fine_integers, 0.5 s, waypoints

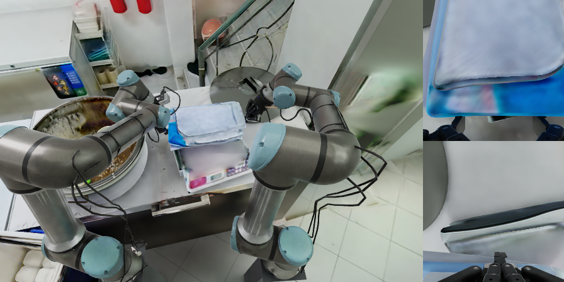R 556 -218 175, -3 49 -87, -100 -6 0, 0. L 561 137 147, -2 -36 -93, -100 -7 5, 88. Camera -171 -18 1081, 56 -4 -82, -6 -100 1
55579,-21778,17545,-19930,18806,5282,49,56132,13746,14663,20815,-19305,3370,8760

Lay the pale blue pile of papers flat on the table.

59340,-19984,17622,-19783,18913,5329,37,59922,14680,14955,20768,-19276,3315,8760
